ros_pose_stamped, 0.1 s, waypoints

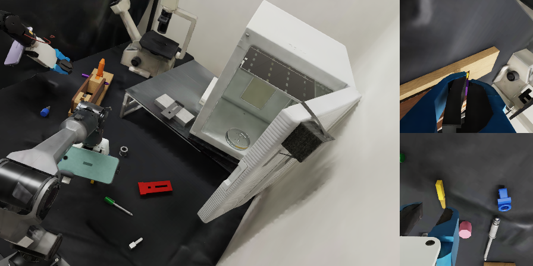R 280 -173 77, 17 7 -98, -43 90 -1, 36. L 541 236 92, 67 -13 -73, 69 46 55, 0. Camera -174 -509 867, 74 13 -66, 47 -80 37
right_pose: {position: {x: 0.2804, y: -0.1728, z: 0.0771}, orientation: {x: -0.220, y: 0.971, z: 0.016, w: 0.092}}
right_gripper: {position: 0.0363}
left_pose: {position: {x: 0.5411, y: 0.2356, z: 0.0921}, orientation: {x: 0.501, y: 0.785, z: 0.136, w: 0.339}}
left_gripper: {position: 0.0000}

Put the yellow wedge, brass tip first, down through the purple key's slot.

right_pose: {position: {x: 0.2786, y: -0.1773, z: 0.0776}, orientation: {x: -0.220, y: 0.972, z: 0.009, w: 0.080}}
right_gripper: {position: 0.0365}
left_pose: {position: {x: 0.5413, y: 0.2357, z: 0.0921}, orientation: {x: 0.502, y: 0.784, z: 0.137, w: 0.338}}
